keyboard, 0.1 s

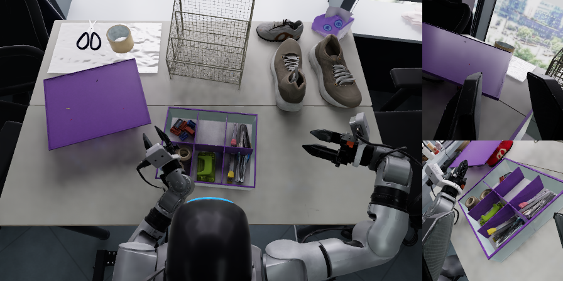R 250 622 285, -87 27 42, 50 53 68, 77. L -157 713 345, -53 -9 85, 83 -29 48, 32. Camera 851, 1 91 41, 100 -1 0

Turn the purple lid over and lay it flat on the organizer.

L> a5 f2 i2 l3
